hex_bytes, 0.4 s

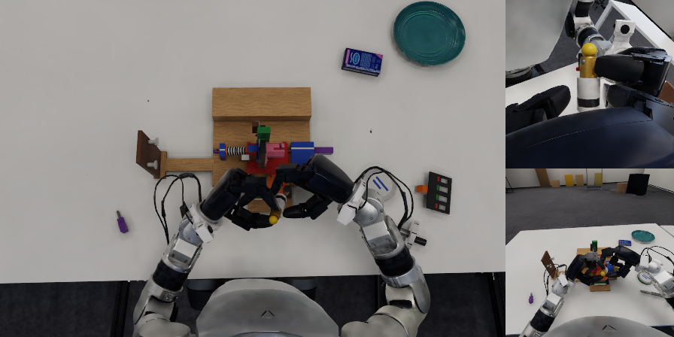R 48 649 85, -81 36 -46, -58 -50 64, 37, tips -20 57 120, -21 109 120, -53 46 56. L 36 632 64, 93 1 -37, 27 -70 66, 19, tips 6 71 123, 12 106 121, 51 52 62. Camera 832, 0 98 22, 100 0 0

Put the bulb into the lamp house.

8018017FE7F780480CED18068317FA8067EB7FD800800800800800800800800800FFF800800800800800800800800800
